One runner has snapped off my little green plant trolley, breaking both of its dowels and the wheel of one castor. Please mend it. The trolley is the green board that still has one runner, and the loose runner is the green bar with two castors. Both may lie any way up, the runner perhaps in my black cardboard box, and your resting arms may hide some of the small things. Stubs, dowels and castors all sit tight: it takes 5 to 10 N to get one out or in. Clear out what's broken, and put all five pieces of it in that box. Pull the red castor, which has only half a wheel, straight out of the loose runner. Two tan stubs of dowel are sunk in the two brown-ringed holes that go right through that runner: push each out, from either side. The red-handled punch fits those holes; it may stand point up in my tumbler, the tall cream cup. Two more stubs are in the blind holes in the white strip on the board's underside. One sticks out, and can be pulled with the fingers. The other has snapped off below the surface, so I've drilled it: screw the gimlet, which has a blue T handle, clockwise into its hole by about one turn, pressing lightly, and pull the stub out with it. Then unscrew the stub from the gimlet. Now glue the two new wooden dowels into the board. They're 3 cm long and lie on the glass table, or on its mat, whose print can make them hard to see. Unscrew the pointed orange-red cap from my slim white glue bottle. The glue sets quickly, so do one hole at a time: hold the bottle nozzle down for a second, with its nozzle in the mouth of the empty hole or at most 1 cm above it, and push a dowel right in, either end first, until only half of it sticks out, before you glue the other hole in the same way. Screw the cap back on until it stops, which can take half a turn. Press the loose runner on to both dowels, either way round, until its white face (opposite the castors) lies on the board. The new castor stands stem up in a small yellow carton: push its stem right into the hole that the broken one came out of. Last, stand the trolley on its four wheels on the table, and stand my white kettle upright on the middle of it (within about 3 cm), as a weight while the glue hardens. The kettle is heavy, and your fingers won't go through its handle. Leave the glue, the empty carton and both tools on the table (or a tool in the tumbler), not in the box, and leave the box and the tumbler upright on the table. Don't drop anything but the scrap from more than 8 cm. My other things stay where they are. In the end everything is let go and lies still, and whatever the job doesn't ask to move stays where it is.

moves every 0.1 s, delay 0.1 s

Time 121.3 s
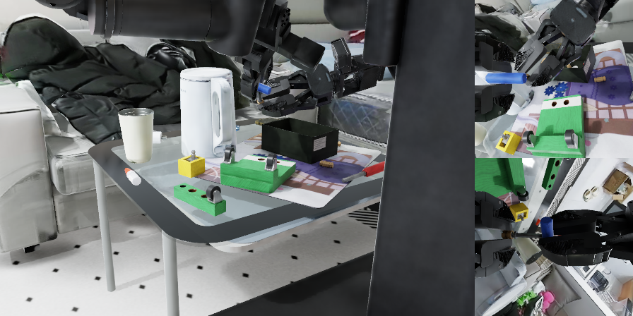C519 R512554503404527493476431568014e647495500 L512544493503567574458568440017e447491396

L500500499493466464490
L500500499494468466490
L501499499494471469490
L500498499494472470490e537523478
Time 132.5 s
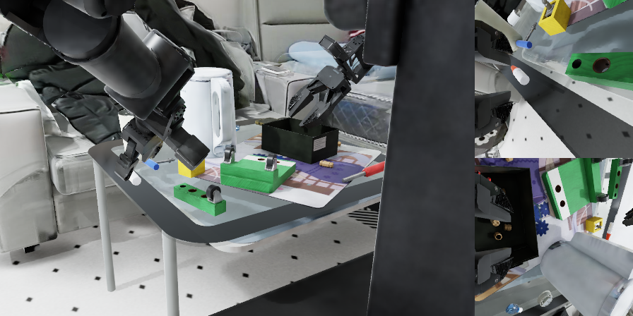C519 R538575541430571487453469583043e647486512 L447584474468574559433526430042e462490364

L500499501485535527500
L499498502492520516500
L499498502499506505500
hold
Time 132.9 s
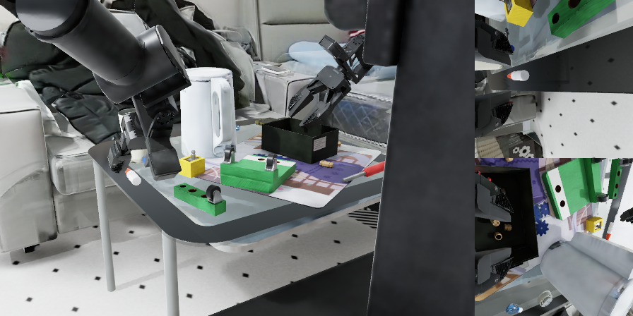C519 R538575541430571487453469583043e647486512 L446584474468574559412500452042e456486368

hold
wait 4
L497508505
L496515511500499500500
L497514513
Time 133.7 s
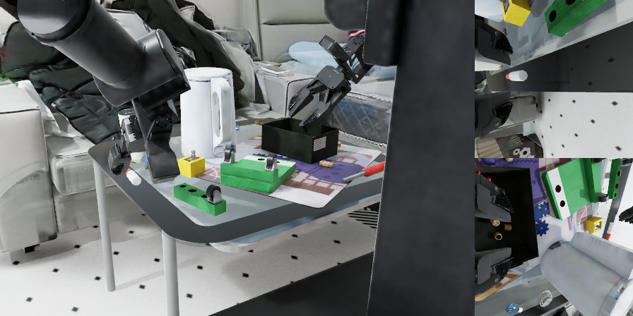C519 R538575541430571487453469583043e647486512 L446586475468574559412500453042e456487369

L498511512
L497510509
L498508508
L499506507500499500500
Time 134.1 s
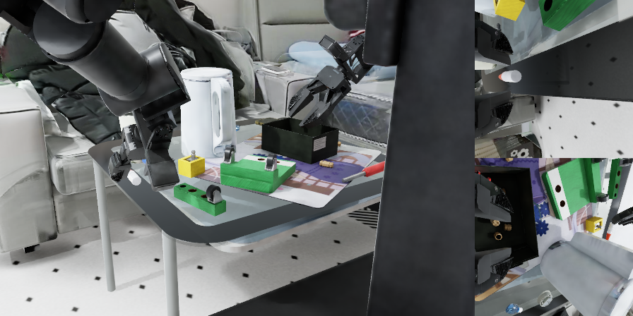C519 R538575541430571487453469583043e647486512 L444591478467574559412500452042e459492372

L500504506
L499504505
L498505505
L499505506
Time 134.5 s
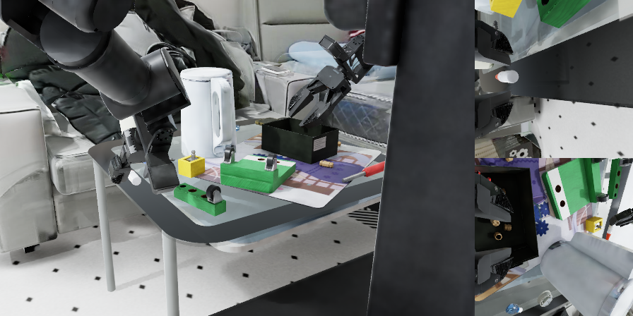C519 R538575541430571487453469583043e647486512 L443593480467574558413499451042e460495373

L500504505
L500501503
L501500502
L501500502500500499460
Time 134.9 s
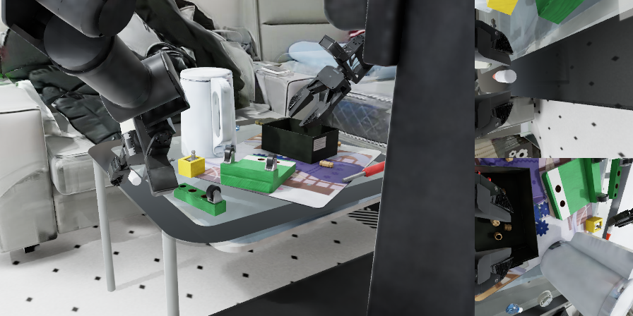C519 R538575541430571487453469583043e647486512 L443594481467574558413499451042e460496375

L501500502500500499460
L501499502500500500467
L501500501500500500486
L500500501500500500486
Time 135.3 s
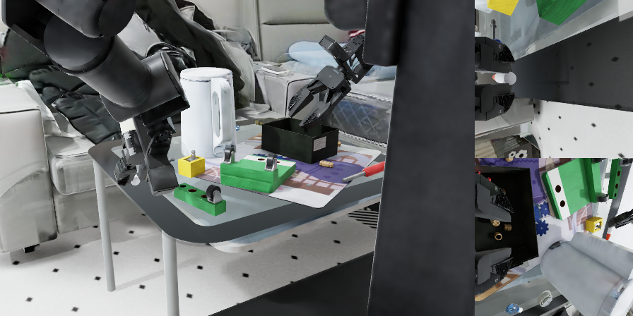C519 R538575541430571487453469583043e647485512 L443594482467574558413500451015e459494374

L500500500500500500485
L500500500
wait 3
R490484490500496499500 L501479500499502499490
R481468480499493498500 L502459500499503498490
R472455475500491499500 L501452503499510497490
R472455476500491499500 L506461502497516494490
R477463481500492500500 L505465502497518494490
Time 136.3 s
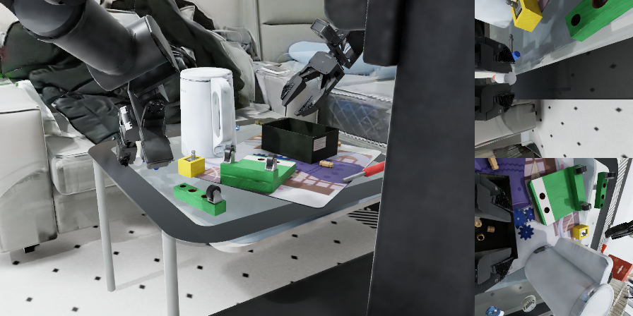C519 R532564533435573480444472578043e647483514 L446581482478577559408504460015e452485372

R482472487500494500500 L504465504498518494490
R485478488500495500500 L505467503500518494490
R484477487500495501500 L505467504501518494490
R485478486499495500500 L505469502501518494490
